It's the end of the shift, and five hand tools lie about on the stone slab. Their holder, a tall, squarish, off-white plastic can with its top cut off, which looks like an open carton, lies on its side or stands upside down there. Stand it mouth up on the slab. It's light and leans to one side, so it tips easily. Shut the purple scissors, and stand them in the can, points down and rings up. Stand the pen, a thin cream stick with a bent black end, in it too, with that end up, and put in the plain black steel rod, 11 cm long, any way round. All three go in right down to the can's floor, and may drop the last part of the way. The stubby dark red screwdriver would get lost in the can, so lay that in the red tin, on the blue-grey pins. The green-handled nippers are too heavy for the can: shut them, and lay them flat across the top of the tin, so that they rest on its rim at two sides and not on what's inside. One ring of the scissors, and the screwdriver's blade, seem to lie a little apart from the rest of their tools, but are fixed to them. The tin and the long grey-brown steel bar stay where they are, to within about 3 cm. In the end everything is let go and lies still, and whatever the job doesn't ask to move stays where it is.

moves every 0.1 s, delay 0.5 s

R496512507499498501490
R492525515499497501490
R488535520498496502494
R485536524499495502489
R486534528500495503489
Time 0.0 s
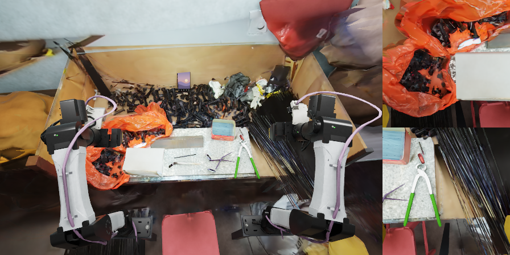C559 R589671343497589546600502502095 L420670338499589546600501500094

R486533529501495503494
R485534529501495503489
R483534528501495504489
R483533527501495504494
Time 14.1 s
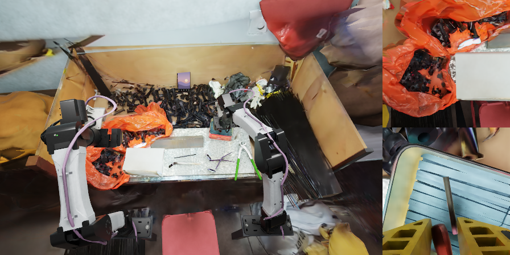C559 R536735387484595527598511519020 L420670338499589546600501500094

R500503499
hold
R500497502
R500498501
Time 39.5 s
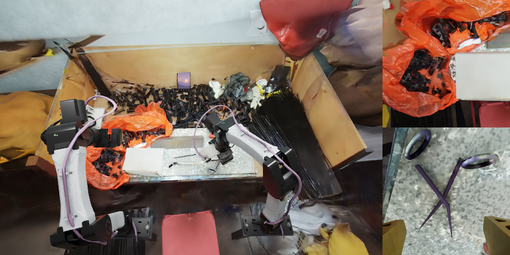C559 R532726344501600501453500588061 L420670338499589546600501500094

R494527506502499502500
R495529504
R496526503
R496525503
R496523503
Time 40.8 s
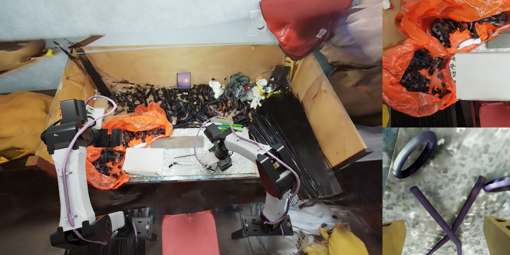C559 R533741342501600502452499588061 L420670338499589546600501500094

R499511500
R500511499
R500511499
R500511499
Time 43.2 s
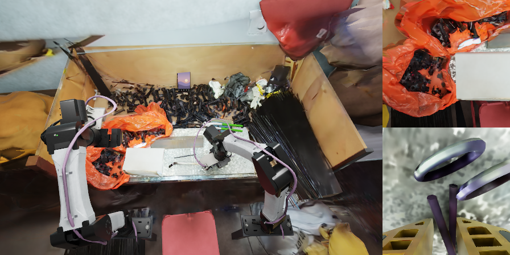C559 R532745342501600501452499588017 L420670338499589546600501500094

R501505498
R501505498
R501505498
R501505498
R501505498
R501505498
R501505498
R501505498
R501505498
R501505498
R501505498
R501499498
R501494497
R501488496
R501483496
R501477495
R501472495
R493472511500495500490
R486474526501490501490
R483478532502488502490
R488487528501488501490
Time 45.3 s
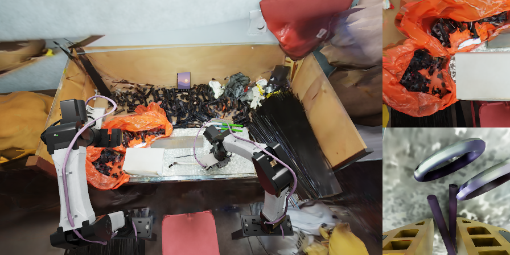C559 R533745341501600500452501588017 L420670338499589546600501500094

R494489519499489500490
R495488518499491500490
R497486516500493500490
R500489509500496501490
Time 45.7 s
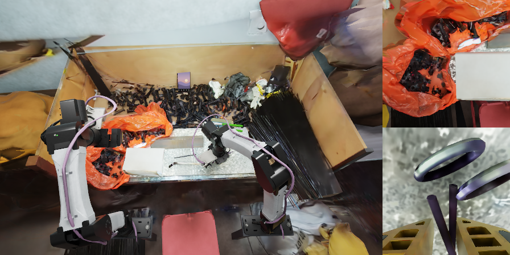C559 R528741348501600501446500584017 L420670338499589546600501500094

R503492503
R504495501
R503497501
R503500502
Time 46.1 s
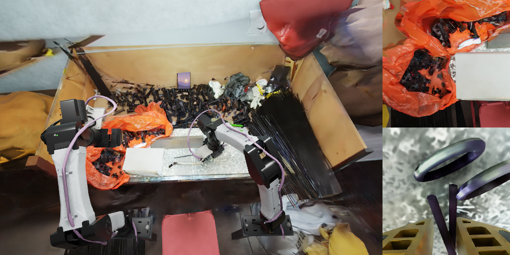C559 R525742354501600500437501578017 L420670338499589546600501500094

R503500502
R502498503
R502496503
R502496503
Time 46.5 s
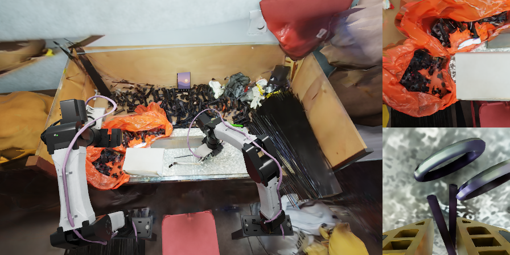C559 R525743354502600499435502576017 L420670338499589546600501500094

R502496503
R502496503
R502496503
R502496503
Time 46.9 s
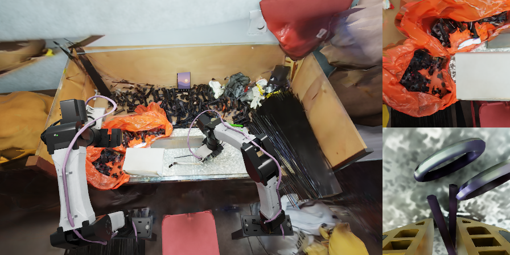C559 R525745354502600498435502576017 L420670338499589546600501500094

R502496503
R502496503
R502496503
R502496503
R502496503
R502496503
R502496503
R502496503502501501518
R502496503502501501518
R502496503502501501516
R501496505
R500496505
R500496505
R500496505
R500496505
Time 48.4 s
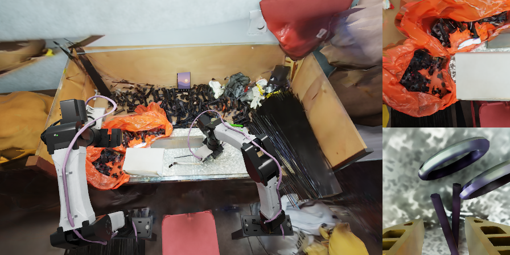C559 R525745353502600498435502576033 L420670338499589546600501500094

R501496504
R501496502
R501496502
R501496502
R501496501
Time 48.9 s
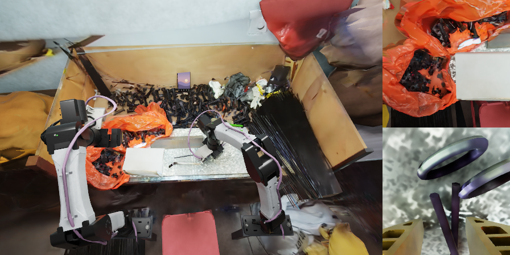C559 R525745354501600499435501576033 L420670338499589546600501500094

R501496500
R501496500
R501496499
R501496499
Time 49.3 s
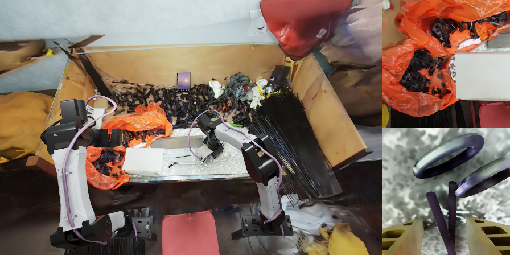C559 R525745354500600500436501576033 L420670338499589546600501500094

R501496499
R501496499
R500496499
R500496499
R500497499
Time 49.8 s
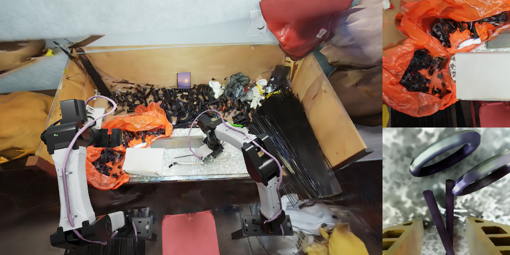C559 R525745355500600500436500577033 L420670338499589546600501500094

R500498499
hold
hold
hold
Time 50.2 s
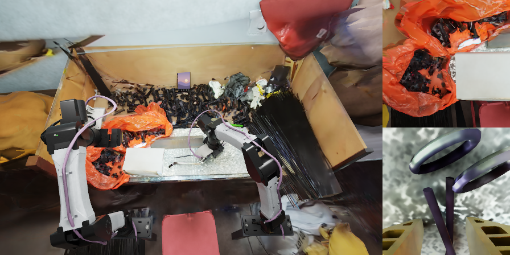C559 R525744355501600501436500577033 L420670338499589546600501500094

hold
hold
R497479500
R497458500501500502500
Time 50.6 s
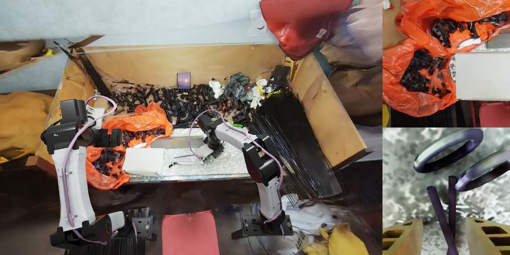C559 R526744354501600500436501577033 L420670338499589546600501500094

R489456498503497508500
R482463495505494514500
R476480489505492519500
R472494487504490521500
R467498490505489524500
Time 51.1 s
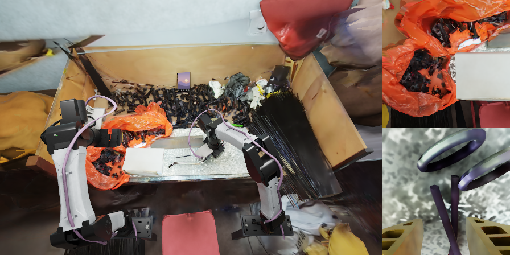C559 R526741355501600500436501577033 L420670338499589546600501500094

R461495495508488526500
R457491497510488528500
R456488498511488529500
R454487498511487529500
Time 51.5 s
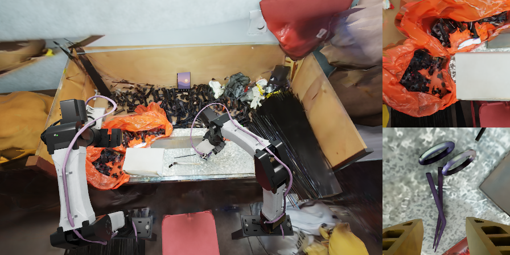C559 R522729352487599505434487574033 L420670338499589546600501500094

R454487497511487529500
R454486496512487529500
R455484496512487530500
R455481496513487530500
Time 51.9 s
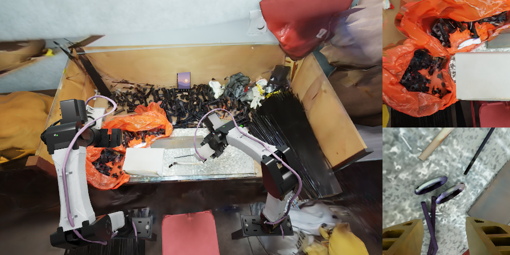C559 R515728349465593509433469567033 L420670338499589546600501500094

R455479497513487531500
R455480496513486531500
R456481495513486531500
R457484494513485530500
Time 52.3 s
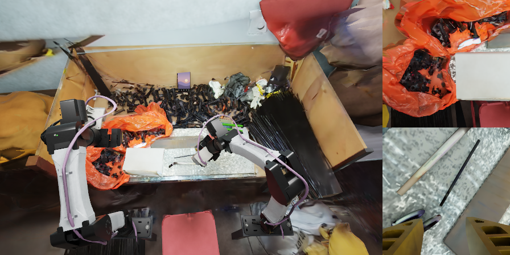C559 R507727346444582510436450558033 L420670338499589546600501500094

R458489493513485529500
R460496493512484526500
R465502492511485522500
R470501492510486520500
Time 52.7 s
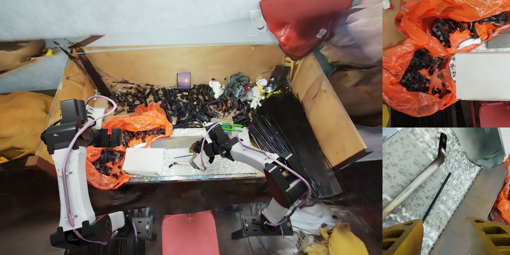C559 R498724344425565510446430546033 L420670338499589546600501500094

R478497493508490515500
R482497493506491513500
R484499493505492511500
R484505492504492510500
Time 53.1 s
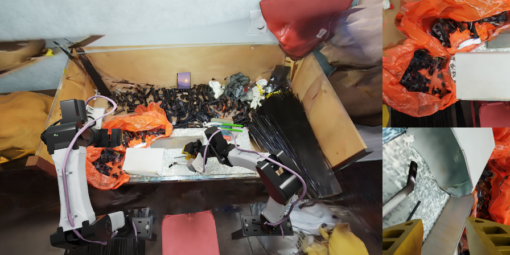C559 R488724342411546505458415533033 L420670338499589546600501500094

R485508491504492509500
R485507491504492509500
R485506491504492510500
R488505492503493508500
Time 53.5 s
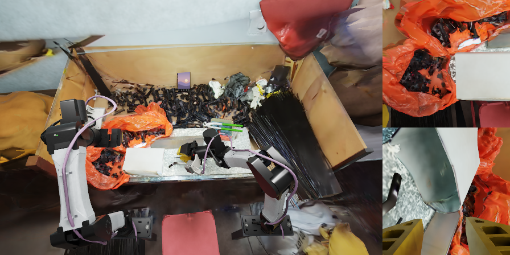C559 R484722342406535502466409523033 L420670338499589546600501500094

R491503492502495506500
R493501494502496505500
R493501494501497504500
R494503494501497503500
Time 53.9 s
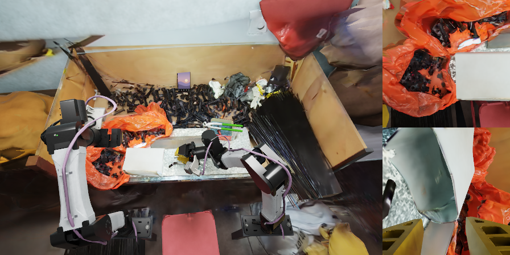C559 R481724341405530498470406519033 L420670338499589546600501500094

R494504494500497502500
R495504495500498502500
R497503497
hold
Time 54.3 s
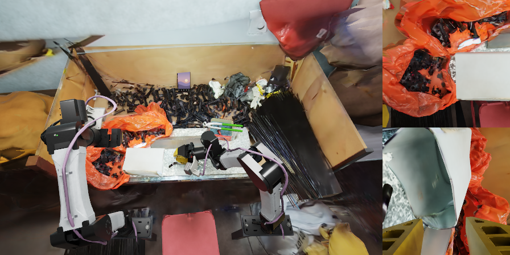C559 R480724341404527496473405517033 L420670338499589546600501500094

hold
hold
R501502499
R501503499
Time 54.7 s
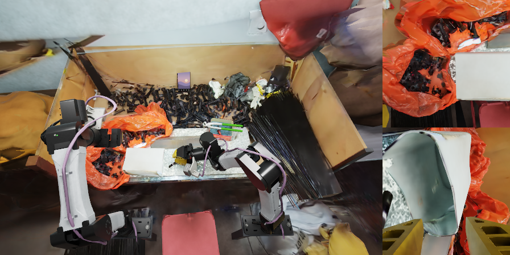C559 R479725339403525494474405516033 L420670338499589546600501500094

R501502500
hold
hold
R486504500
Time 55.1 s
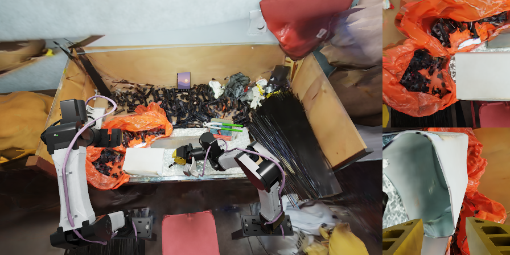C559 R479724339403524494475404516033 L420670338499589546600501500094

R472506501500499499500
R471505502
R470500506
R475497508
R476497510501503500500
R482499507
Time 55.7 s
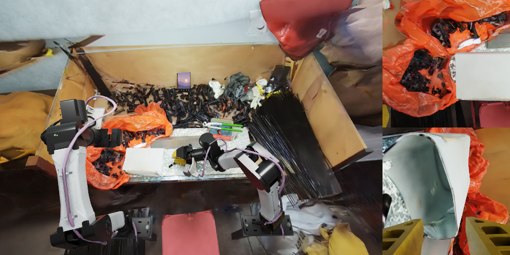C559 R476727338403525492474405517033 L420670338499589546600501500094

R485499507500503499500
R487499507499503499500
R486498508500503500500
R487498506
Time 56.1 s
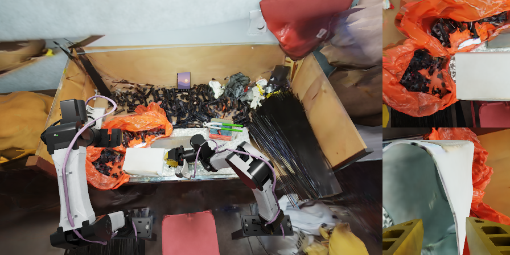C559 R467727337403524490475404515033 L420670338499589546600501500094

R488498506
R488497506
R488496507
R491497507
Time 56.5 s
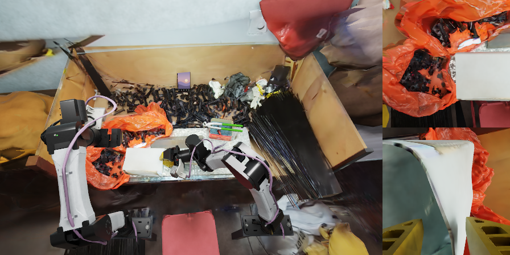C559 R463727337403524490474405515033 L420670338499589546600501500094

R494497507
R496498506
R496498506
R496497506
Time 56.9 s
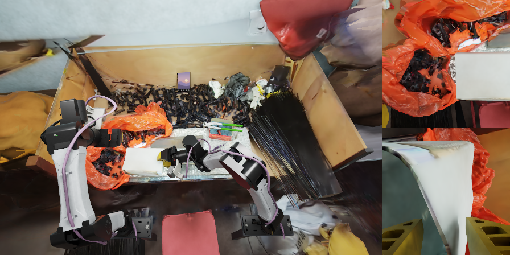C559 R460727337403524491475404515033 L420670338499589546600501500094

R496497506
R497498505
R499499503
hold
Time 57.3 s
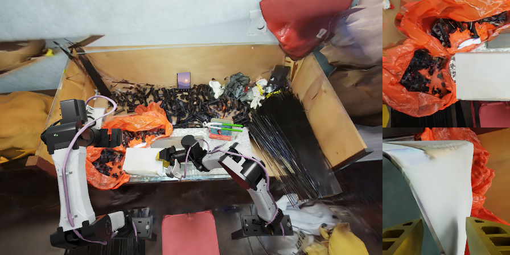C559 R460728337403524491474405516033 L420670338499589546600501500094

hold
hold
R500500500500500500474
R500500500500500500474
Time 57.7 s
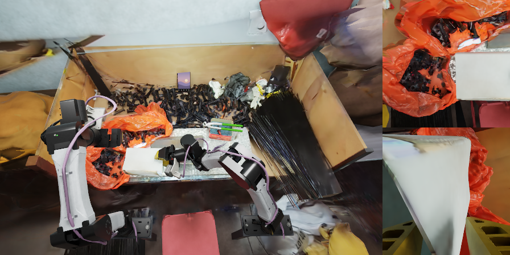C559 R459727339403524493475404515033 L420670338499589546600501500094

R500500500500500500487
R502506498498500498500
R503508497497500497500
R503508497497500497500
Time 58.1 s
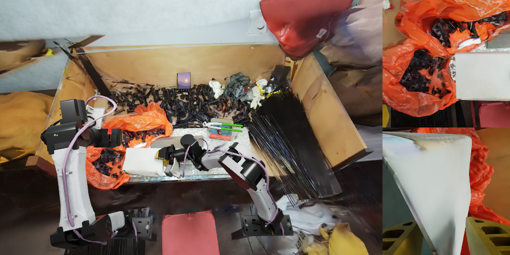C559 R459727339403525493474405516022 L420670338499589546600501500094

R498500497497501497500
R493492497497502497500
R487483498498503498492
R483476497498503498492
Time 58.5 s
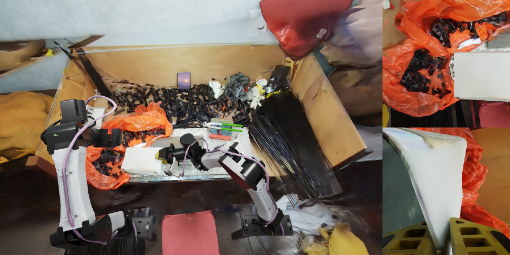C559 R458725340403523494477404513008 L420670338499589546600501500094

R487482497498503498494
R497497498496503495500
R500499500497502497500
R500498499497501497500
R501498499497501498498
R501498499498501498498
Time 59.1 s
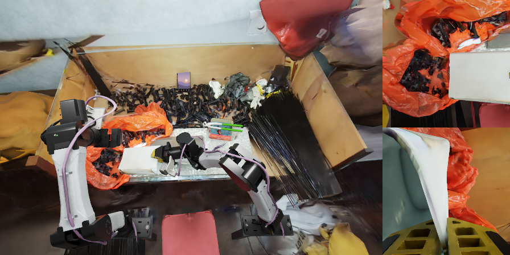C559 R453719339403522495477403513003 L420670338499589546600501500094

R501499499498501498498
hold
hold
hold
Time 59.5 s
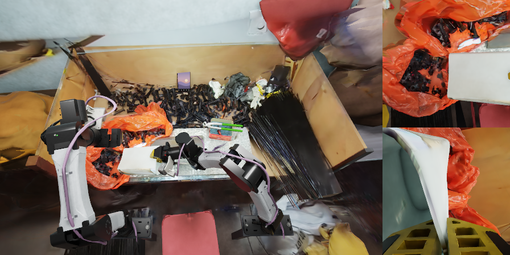C559 R453719339403523496477404514003 L420670338499589546600501500094

hold
hold
R503480500499502497498
R505459500497504495498
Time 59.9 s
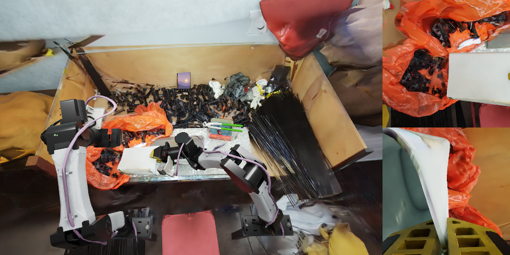C559 R453719339403524497476404516003 L420670338499589546600501500094

R516447500496509490498
R524441502496512488498
R530443505499512490498
R533446508502511494498
R535453511504510496498
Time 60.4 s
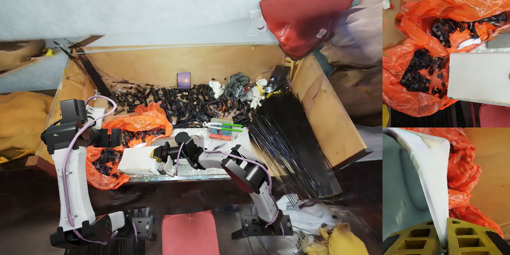C559 R454717338404529497471406519003 L420670338499589546600501500094

R524463513505507499498
R526466514506507499498
R528466513506507499498
R533460513506507498498
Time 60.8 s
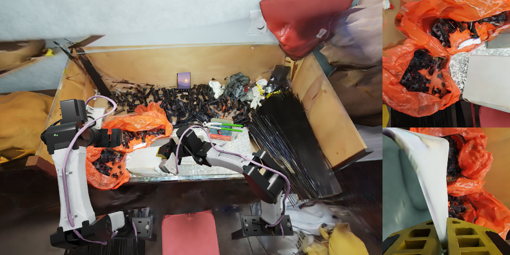C559 R464707336412548503456417533003 L420670338499589546600501500094

R537455514507508499498
R537456514508508498498
R536459515508507497498
R535462516508507496498
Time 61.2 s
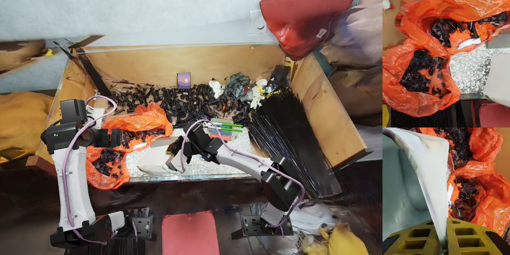C559 R476705337420559507449425543003 L420670338499589546600501500094

R536464517507507495498
R537466516507507495498
R538468516507507495498
R538470516507507495498
